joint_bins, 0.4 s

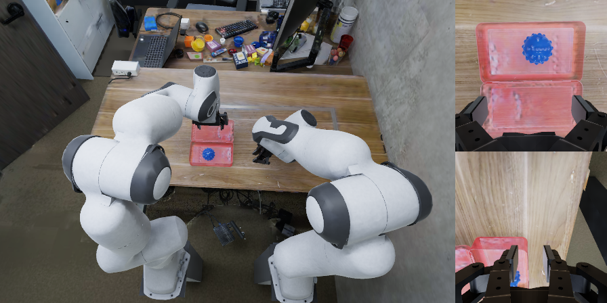R joints 19 -8 -5 -154 44 145 21, 396 -102 150, 1 43 -90, -100 0 -2, 27. L joints 21 4 -38 -130 4 133 115, 501 96 199, 0 0 -100, 0 100 0, 85. Camera -111 7 1143, 47 1 -88, 4 -100 0

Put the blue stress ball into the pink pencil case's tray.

128 128 128 128 128 128 128 81 128 128 128 128 128 128 128 255
